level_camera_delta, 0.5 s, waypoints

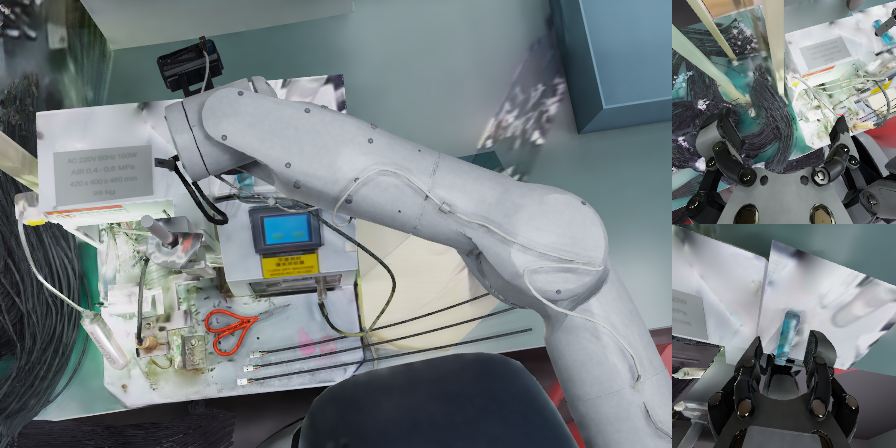R -121 997 284, -8 98 19, 93 1 38, 59. L -436 926 102, 18 57 80, 98 -1 -22, 121. Camera 1286, 0 98 19, 100 0 0

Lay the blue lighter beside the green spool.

R502512502501500499498
